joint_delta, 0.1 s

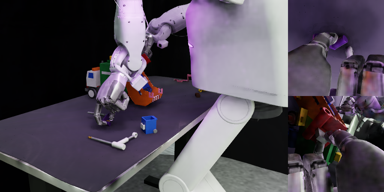R joints 100 -40 -29 69 -40 30 11, 484 -112 183, -50 68 -53, -81 -15 56, 7, tips -35 -87 194, -32 -100 192, -18 -75 99, 1 -78 91, 19 -87 80. L joints 119 -3 -86 105 57 -44 -22, 352 280 20, 2 -13 -99, -13 98 -13, 27, tips -43 78 196, -42 113 197, -17 75 101, 3 76 93, 21 82 84. Camera -227 922 338, 54 -80 -26, -83 -56 0

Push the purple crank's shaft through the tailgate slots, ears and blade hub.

R500500500500500500500493t500500500i500500500 L496501501497501499500501t500500500i500499500
